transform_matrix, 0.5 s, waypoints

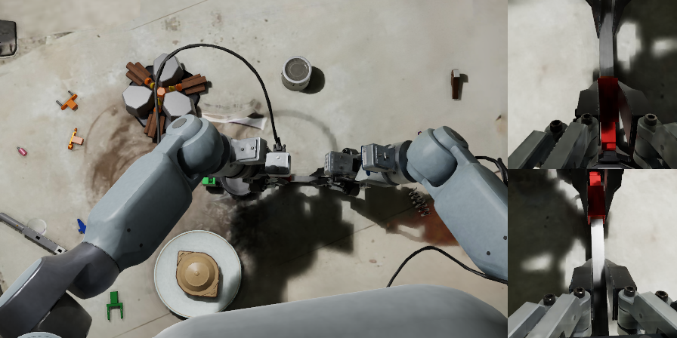R 324 -133 18, 11 62 -78, 99 -17 1, 11. L 334 -79 19, -10 -56 -82, -99 17 0, 16. Camera 117 19 1204, 20 -3 -98, -14 -99 0
right matrix: 0.130 0.985 0.112 0.324 0.769 -0.171 0.616 -0.133 0.626 0.006 -0.780 0.018; gripper: 0.011
left matrix: -0.140 -0.985 -0.101 0.334 -0.813 0.172 -0.556 -0.079 0.565 0.004 -0.825 0.019; gripper: 0.016

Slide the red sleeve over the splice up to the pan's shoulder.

right matrix: 0.133 0.985 0.111 0.324 0.771 -0.173 0.613 -0.135 0.623 0.004 -0.783 0.017; gripper: 0.000
left matrix: -0.142 -0.985 -0.099 0.337 -0.815 0.173 -0.553 -0.064 0.562 0.002 -0.827 0.019; gripper: 0.000
